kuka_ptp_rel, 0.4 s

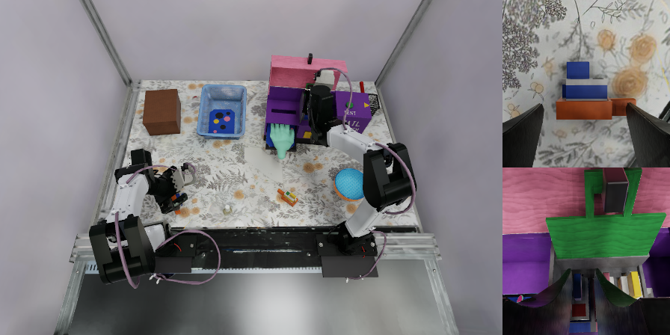R joints 19 98 62 17 25 9, 490 -203 193, 96 -11 -27, -12 -99 -2, 19. L joints 13 61 31 -53 29 78, 164 289 43, 21 -45 -87, -91 -40 -2, 82. Camera -193 41 940, 47 -2 -88, -1 -100 2

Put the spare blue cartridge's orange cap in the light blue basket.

R: PTP_REL {A1 0.00, A2 0.02, A3 0.04, A4 0.10, A5 -0.10, A6 0.04}
R: GRIP(0.0)
L: PTP_REL {A1 -0.08, A2 0.81, A3 0.41, A4 -0.32, A5 -0.04, A6 0.50}
L: GRIP(40.3)
